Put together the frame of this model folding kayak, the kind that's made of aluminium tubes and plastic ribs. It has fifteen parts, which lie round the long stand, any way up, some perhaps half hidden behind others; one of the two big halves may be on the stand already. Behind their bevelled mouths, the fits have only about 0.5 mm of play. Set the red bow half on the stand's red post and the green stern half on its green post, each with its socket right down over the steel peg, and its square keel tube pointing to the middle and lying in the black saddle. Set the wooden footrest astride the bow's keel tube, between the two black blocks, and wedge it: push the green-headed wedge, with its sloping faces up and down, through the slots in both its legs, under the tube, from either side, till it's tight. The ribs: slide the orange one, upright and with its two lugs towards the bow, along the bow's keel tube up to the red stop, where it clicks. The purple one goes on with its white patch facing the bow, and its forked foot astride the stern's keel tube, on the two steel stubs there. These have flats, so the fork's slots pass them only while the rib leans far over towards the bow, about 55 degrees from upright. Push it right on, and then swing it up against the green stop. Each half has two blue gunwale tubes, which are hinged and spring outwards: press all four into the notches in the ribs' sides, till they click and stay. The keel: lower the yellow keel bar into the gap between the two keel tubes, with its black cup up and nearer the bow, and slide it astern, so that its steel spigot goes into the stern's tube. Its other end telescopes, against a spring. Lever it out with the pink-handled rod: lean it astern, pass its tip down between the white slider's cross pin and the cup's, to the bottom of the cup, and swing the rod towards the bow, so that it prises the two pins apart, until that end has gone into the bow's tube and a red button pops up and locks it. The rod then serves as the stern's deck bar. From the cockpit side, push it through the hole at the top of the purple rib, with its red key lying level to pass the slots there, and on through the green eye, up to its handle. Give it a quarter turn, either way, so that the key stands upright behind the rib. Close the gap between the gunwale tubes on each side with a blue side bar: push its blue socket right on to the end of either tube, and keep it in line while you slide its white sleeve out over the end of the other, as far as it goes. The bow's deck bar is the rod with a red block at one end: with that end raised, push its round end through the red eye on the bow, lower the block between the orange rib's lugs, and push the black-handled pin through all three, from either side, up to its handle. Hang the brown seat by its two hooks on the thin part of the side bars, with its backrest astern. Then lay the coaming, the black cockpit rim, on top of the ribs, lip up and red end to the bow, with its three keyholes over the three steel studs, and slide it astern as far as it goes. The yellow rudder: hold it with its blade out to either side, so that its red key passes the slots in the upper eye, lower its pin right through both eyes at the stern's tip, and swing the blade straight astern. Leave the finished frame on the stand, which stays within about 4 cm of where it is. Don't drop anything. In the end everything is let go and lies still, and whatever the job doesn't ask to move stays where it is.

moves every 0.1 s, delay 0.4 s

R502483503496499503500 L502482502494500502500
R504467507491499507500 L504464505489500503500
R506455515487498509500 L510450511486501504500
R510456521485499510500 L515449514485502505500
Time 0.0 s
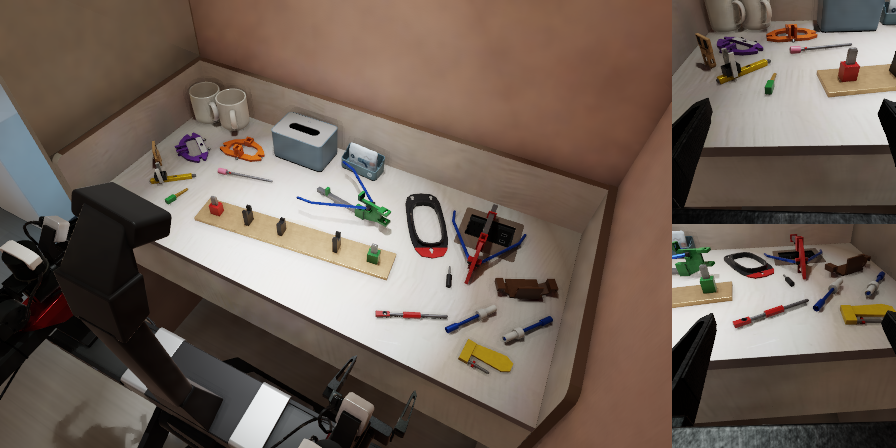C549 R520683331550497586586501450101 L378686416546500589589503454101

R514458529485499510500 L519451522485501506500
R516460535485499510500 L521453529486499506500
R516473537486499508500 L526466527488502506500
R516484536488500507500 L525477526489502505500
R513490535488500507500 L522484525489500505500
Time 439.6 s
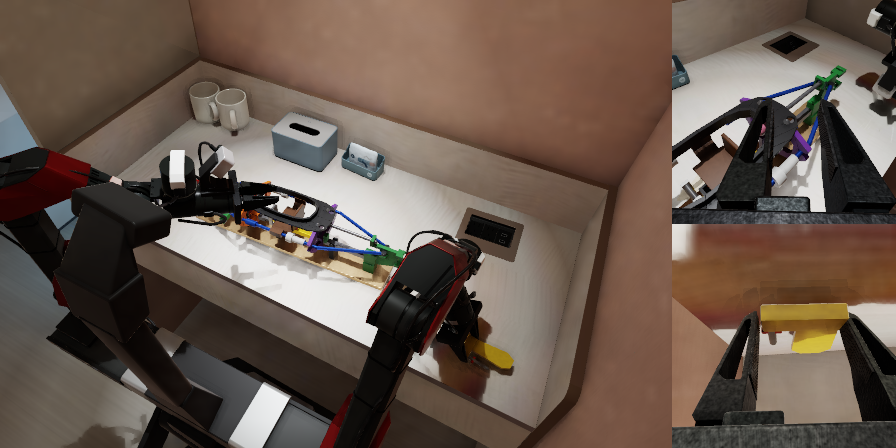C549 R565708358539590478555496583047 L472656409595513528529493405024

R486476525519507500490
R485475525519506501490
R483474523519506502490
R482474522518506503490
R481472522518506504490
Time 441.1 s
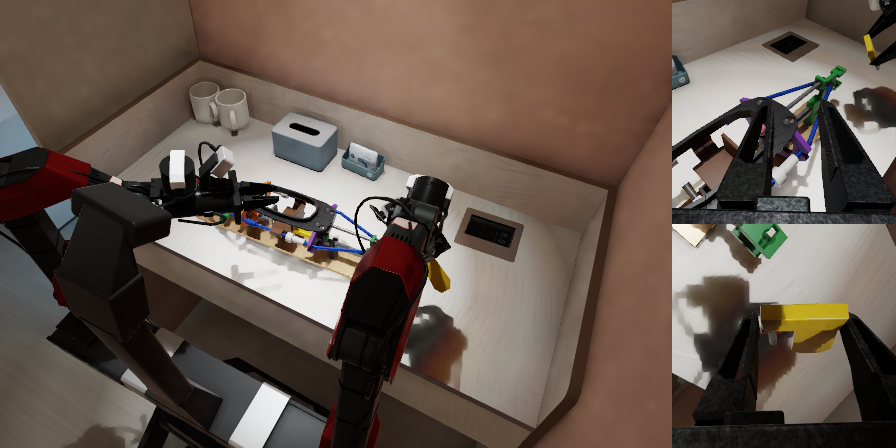C549 R539679389519588544588465533047 L472656409595513528529493405024

R482482511509500507490
R476479514510502512490
R482482511508500508490
R480483513507499509490
R475484516508501514490
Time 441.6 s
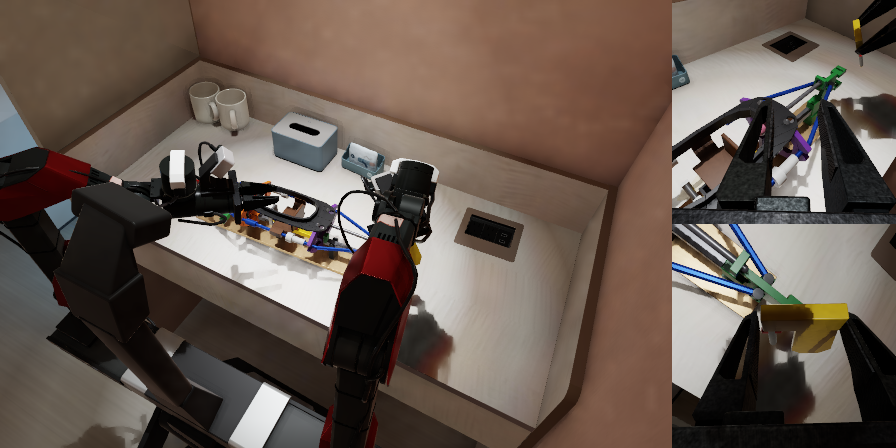C549 R527670398505580560596479521047 L472656409595513528529493405025

R469482520508500517490
R469483520507499517490
R481489514505499509490
R480489512504499510490
R473486513504499516490
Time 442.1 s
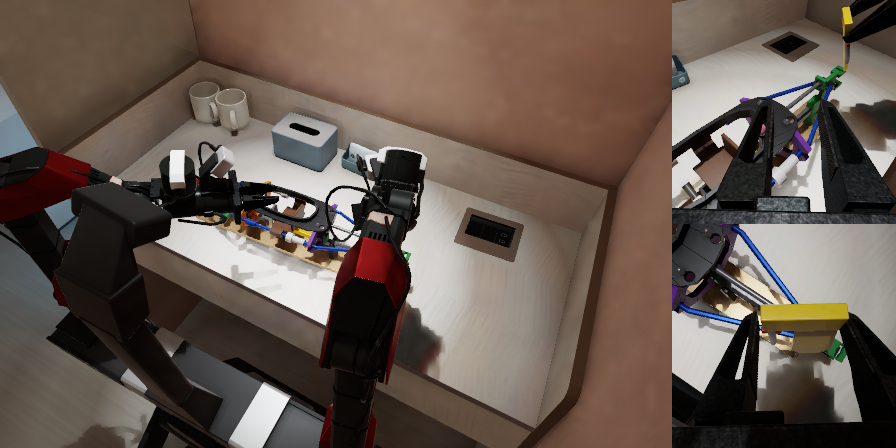C549 R515662405488570570599500516047 L472656409595513528529493405024

R480489510504498510490
R479489509503497510490
R473486511502497515490
R479488509502498510490
R483491507502498507490 L510502503
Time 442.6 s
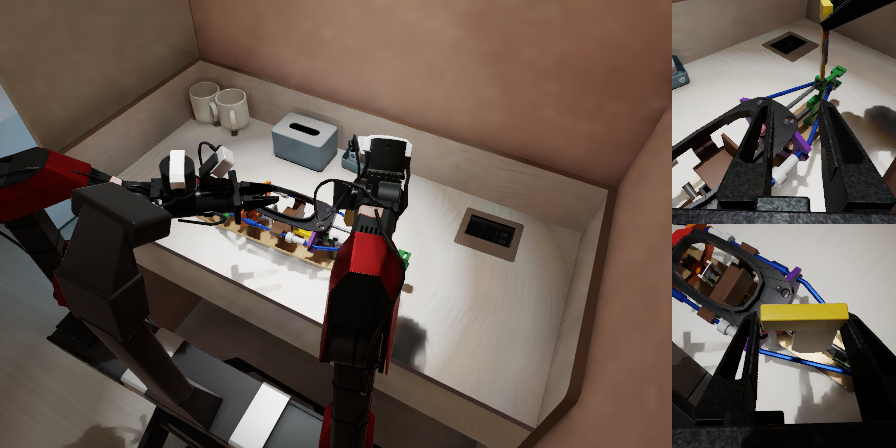C549 R504656411473561574596521518047 L472656409595513528529493405024

R483490505502498508490 L518503505
R482490505502497508490 L521505507
R488492503501498506490 L515503505
R492495502501499504490 L512501503
R494495502 L511501503
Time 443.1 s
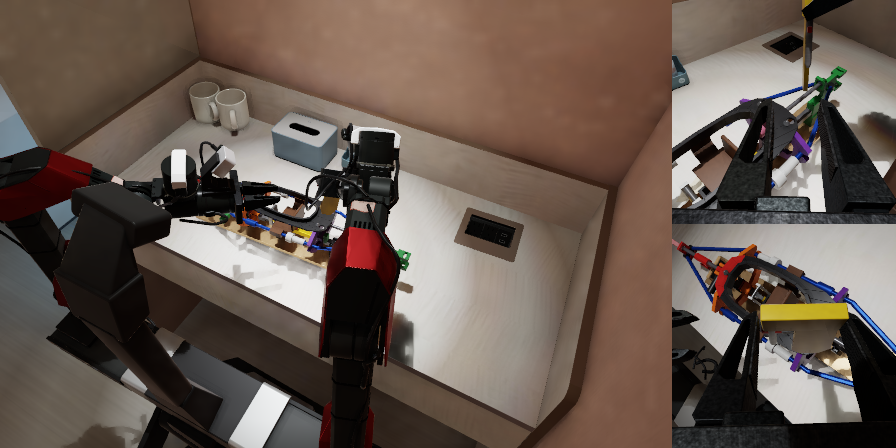C549 R495652414460554574590539521047 L474657410595513528529494405024

R494495501501499502490 L511502503
R494496501 L510502503
R495496501501499502490 L509501502
R495496500 L507501502
R497497500 L507501502
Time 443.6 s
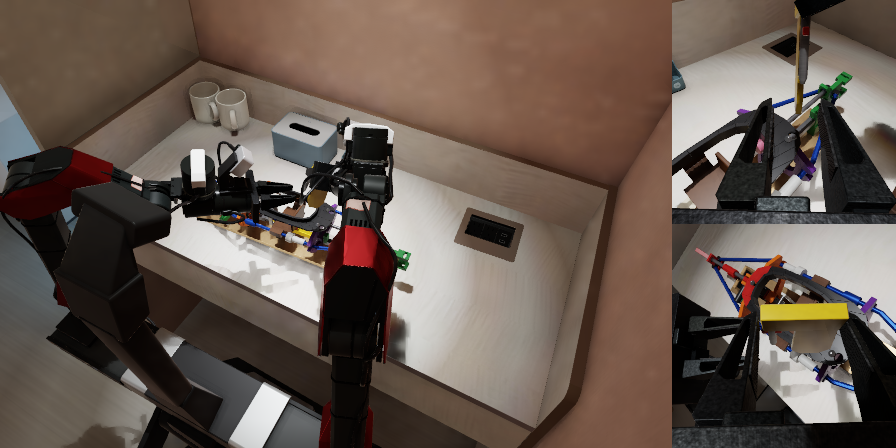C549 R492650415455551574587544522047 L480658412595513529530494405024

R498498500 L507501502
R498498500 L505501501
R498498500 L503501501
R498498500
R498498499
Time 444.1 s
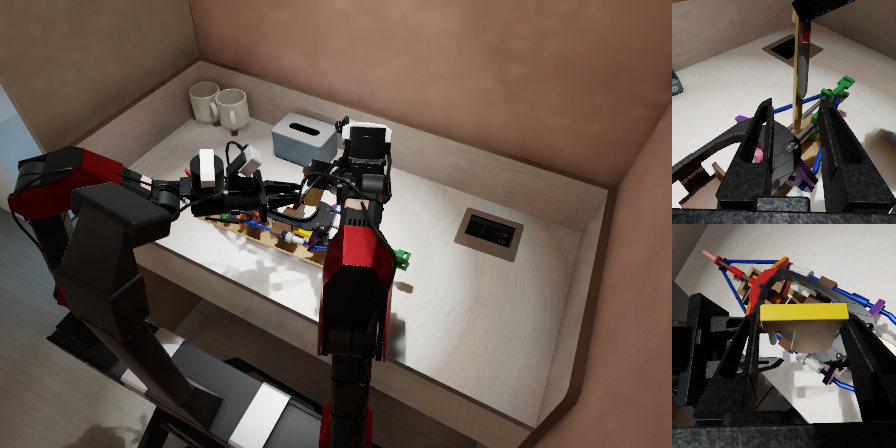C549 R490649415454550574586546523047 L483659413595513529530493405025

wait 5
L507500501
L512501503501500501500
L510502502
L508502502
L508501502
